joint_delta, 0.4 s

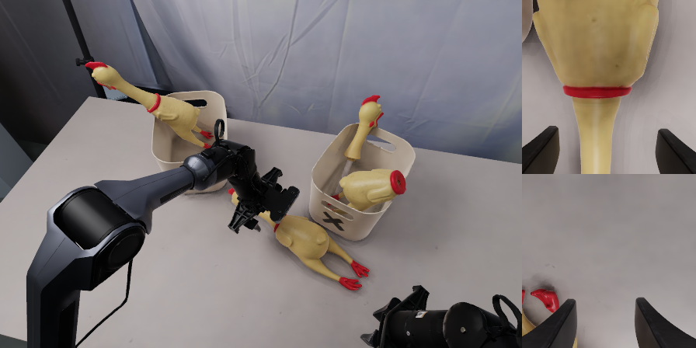R joints 14 75 -29 28 39 108, 198 -186 83, 18 32 -93, -90 44 -2, 40. L joints -26 124 -90 -14 52 97, 401 57 62, 12 -24 -96, -89 41 -22, 65. Camera 9 -18 723, 60 13 -79, 21 -98 0

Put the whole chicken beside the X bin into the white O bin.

R500500500500500500499 L490545508498431496501
